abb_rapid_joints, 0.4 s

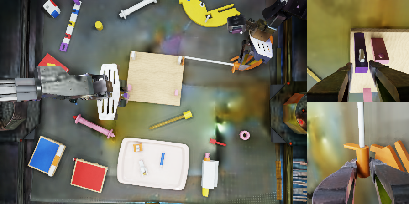R joints -66 8 39 36 71 -74, 149 -271 48, -56 33 -76, 78 -9 -62, 14. L joints 9 3 32 -4 40 -167, 47 88 71, -1 -26 -97, 100 -3 0, 18. Camera -6 -4 846, 4 1 -100, 1 -100 -1
T_ROB_R: MoveAbsJ [-66.0,8.5,39.5,35.6,70.7,-74.2], vmax, fine, tool0;
T_ROB_R: g_MoveTo 13.6;
T_ROB_L: MoveAbsJ [9.5,3.2,31.6,-4.0,39.7,-167.4], vmax, fine, tool0;
T_ROB_L: g_MoveTo 17.9;

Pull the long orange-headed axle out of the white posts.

T_ROB_R: g_MoveTo 0.0;
T_ROB_L: MoveAbsJ [9.5,3.2,31.6,-4.0,39.6,-167.3], vmax, fine, tool0;
T_ROB_L: g_MoveTo 34.1;
